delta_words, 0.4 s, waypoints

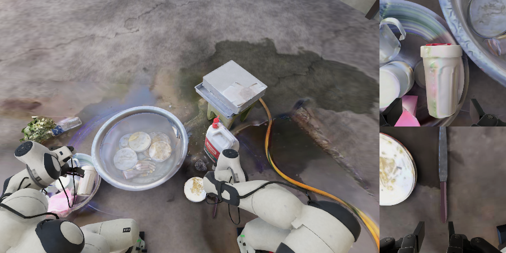R 137 1166 311, -8 96 -27, 96 0 -27, 34. L -585 1058 390, 9 99 7, 100 -9 -4, 88. Camera 1282, 0 84 55, 100 0 0

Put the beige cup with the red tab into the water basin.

R right 12 down 96 away 7 tipaway 1 cw 1 open 1 L right 14 down 117 away 9 tipaway 0
